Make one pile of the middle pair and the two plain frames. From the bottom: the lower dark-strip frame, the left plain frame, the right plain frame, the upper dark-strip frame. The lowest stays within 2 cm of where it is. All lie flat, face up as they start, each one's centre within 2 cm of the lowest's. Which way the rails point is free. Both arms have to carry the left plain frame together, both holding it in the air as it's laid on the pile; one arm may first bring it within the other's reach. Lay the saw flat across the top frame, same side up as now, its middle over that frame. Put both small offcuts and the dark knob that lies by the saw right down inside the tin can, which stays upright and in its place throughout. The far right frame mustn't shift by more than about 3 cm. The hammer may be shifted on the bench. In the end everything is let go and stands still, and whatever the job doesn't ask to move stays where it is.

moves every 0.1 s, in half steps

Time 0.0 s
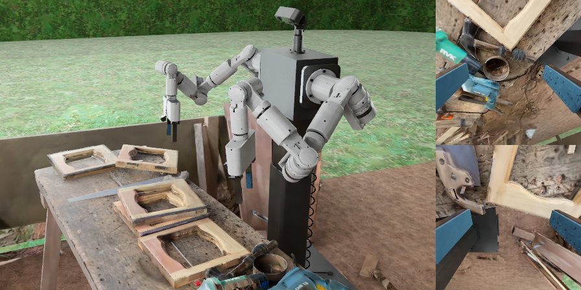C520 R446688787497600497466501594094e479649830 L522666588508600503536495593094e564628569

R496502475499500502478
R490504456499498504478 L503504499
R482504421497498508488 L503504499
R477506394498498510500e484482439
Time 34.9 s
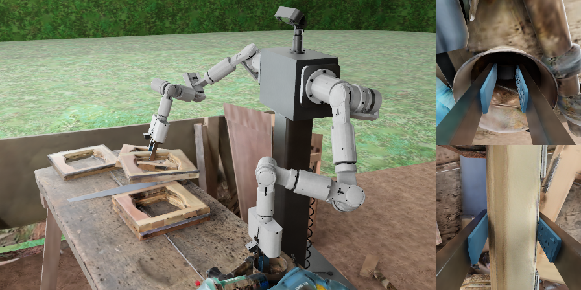C520 R424702756470595487465501593045e477645824 L537724569500600500466500594028e602660573

R514496392501488496490 L499498502500500500509
R515496395501490496490
R516494393501490498490 L500478500
R514496392503490499490 L500454500
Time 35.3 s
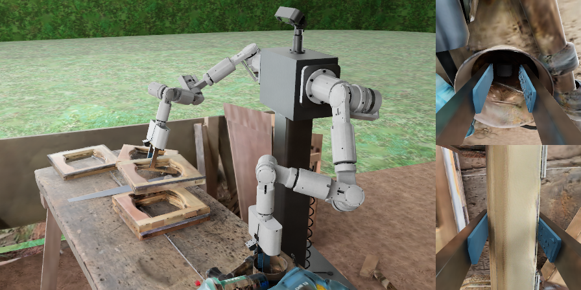C520 R427702733473596487457501590045e476642804 L537721570500600500466500594032e600659573

R516496393503490499490 L495422507503502499540e468486495
R516494393501490498490 L491398514503502499540e449480494
R516496397501490498490 L466418553502514501536
R514496403501490498490 L445446586501528503523
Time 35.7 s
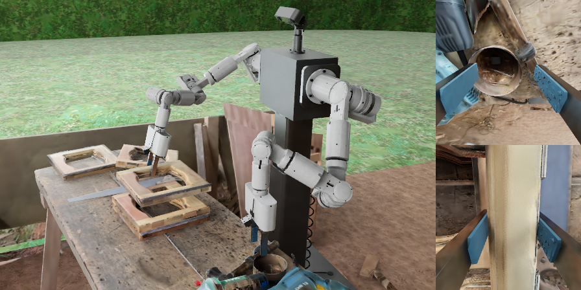C520 R430702714476596487452500588045e478636785 L534705574501600501471500596070e592656572

R512494426501492498490 L439456597501530503510
R508494448 L438460599501528503500
R503496474 L436460600501528504500
R503498492 L438460599500528506500e421472529
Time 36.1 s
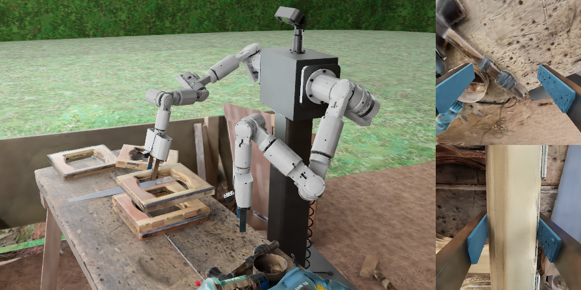C520 R432702703477596486448500586045e482630773 L519695599498600502496498600080e572654581

L438462601499528508500e426466528
L440462601500528506500
L442464602500528506500
L441466604500528506500
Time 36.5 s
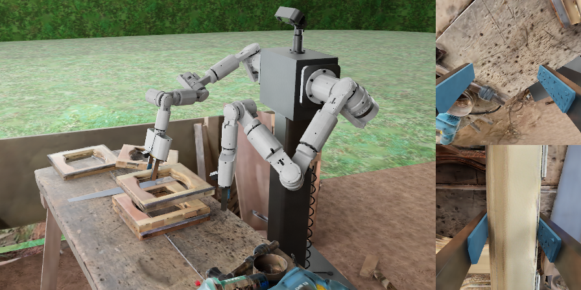C520 R432702703477596486448500586045e482630774 L506688621495600502517499599080e556647590

L442468607502532507500e436460547
L444470607503536510500e446460544
L446474606505538510500
L449476611505538510500
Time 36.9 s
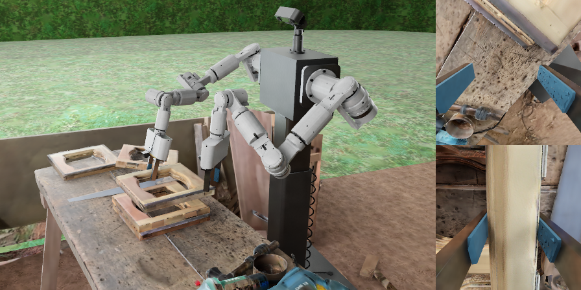C520 R432702703477596486448500586045e482630774 L494682645489599507543498590080e544640601

L451478612505538508500
L451480612505540508500
L451482612505538508500
L453482613507538509500e469470574
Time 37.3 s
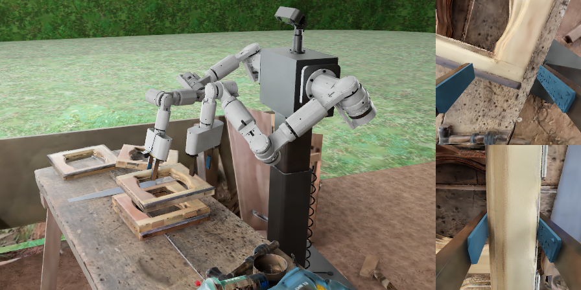C520 R432702703477596486449500586045e482630774 L483679669486598515568498573080e536633615

L456480610507538509500e473466573
L457482608506536506500
L465500585504528506500
L476520561502520505500
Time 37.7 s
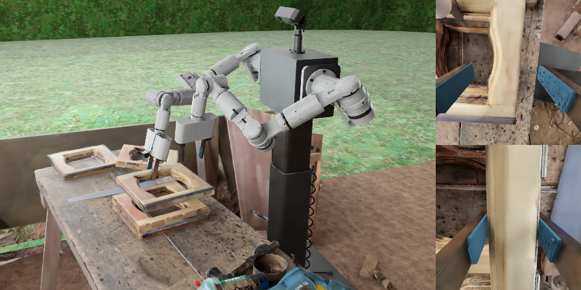C520 R432702703477596486449500586045e482630774 L475677690485596523584500554080e532627628

L487528529501510503500
L497526508
L500514500
hold
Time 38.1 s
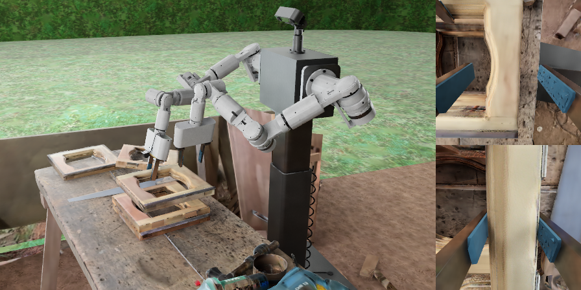C520 R432702703477596486449500586045e482630774 L474682692486596524586500552080e532628630

hold
hold
L501524503
L501548504
L501566503503500499500
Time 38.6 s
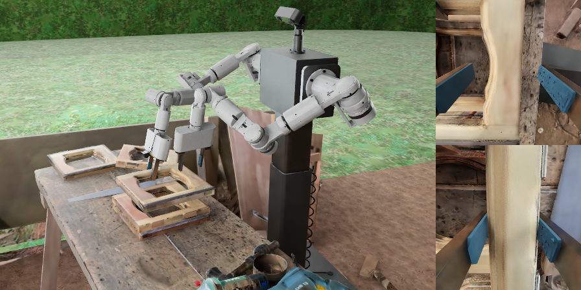C520 R432702703477596486449500586045e482630774 L474688693485596524586500551080e534631630

L501576503
L502560501
L502540501
L500526500e511522510
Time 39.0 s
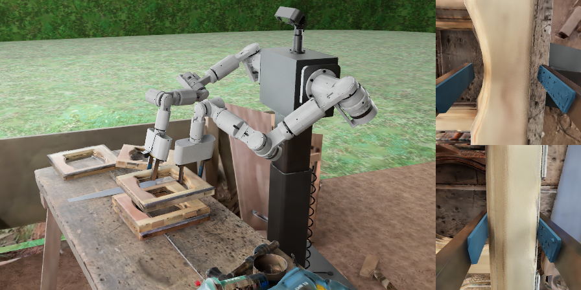C520 R432702703477596486449500586045e482630774 L473700693485596525586500551080e536637630

L500518500e510520512
L501510503500500500460
L500504500500500500460
L500500500500500500460
